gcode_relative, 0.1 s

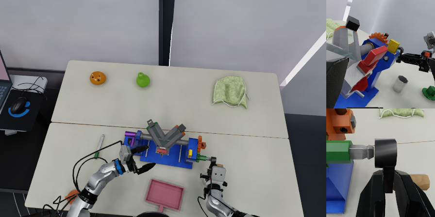R 305 -214 124, 92 -9 -38, -11 -99 -3, 10. L 305 46 211, 42 -91 3, -85 -38 36, 81. Camera 39 -18 1109, 47 3 -88, 6 -100 0

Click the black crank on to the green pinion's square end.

T1 G91 G1 X-0.1 Y3.3 Z0.0 A0.5 B-0.2 C0.3 S0.0
T2 G91 G1 X0.0 Y0.0 Z0.0 A0.0 B0.0 C0.0 S81.7
